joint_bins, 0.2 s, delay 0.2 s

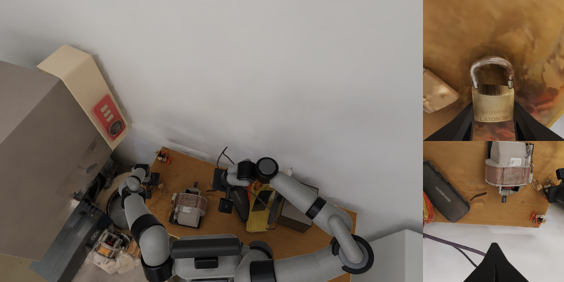R joints -120 77 -85 -130 17 -35 -72, 230 -60 484, 11 23 -97, 17 95 25, 0. L joints -56 24 -91 -35 -85 -36 5, 463 302 16, 14 -1 -99, 11 99 1, 33. Camera -108 -21 1366, 52 -1 -85, -6 -100 -2

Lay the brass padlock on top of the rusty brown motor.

128 128 128 128 128 128 128 0 114 144 124 103 158 123 105 53
